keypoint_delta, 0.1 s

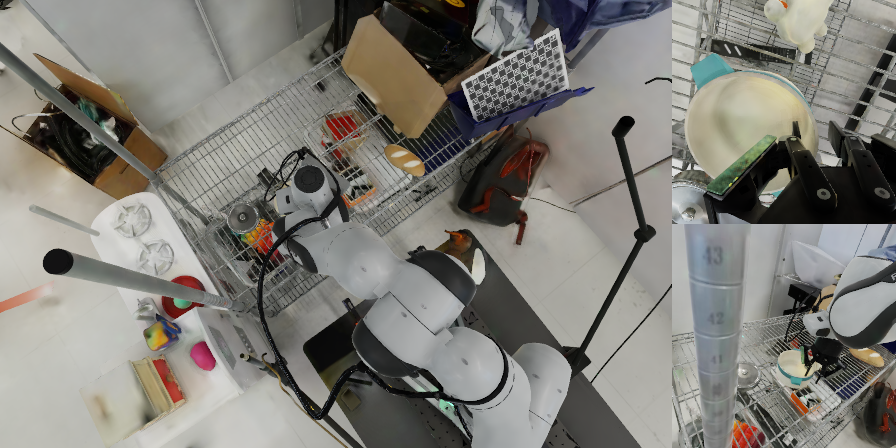R -73 1265 332, -4 100 3, 82 5 -57, 34. Camera 1271, 0 97 23, 100 0 0

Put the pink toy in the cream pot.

R501498498502499498495499503
